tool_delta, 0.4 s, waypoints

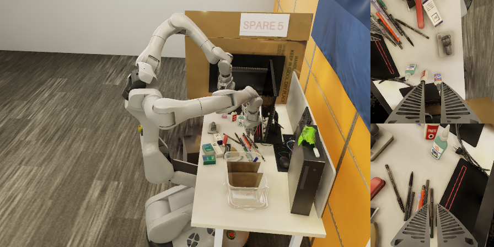R 404 1191 1626, 11 94 32, 93 -21 30, 14. L 261 1050 1787, 12 94 32, -94 0 34, 37. Base. Camera 1245, 0 56 83, 100 0 0

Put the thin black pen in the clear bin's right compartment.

R499500539499497500499 L500500500500500500501 B500500500
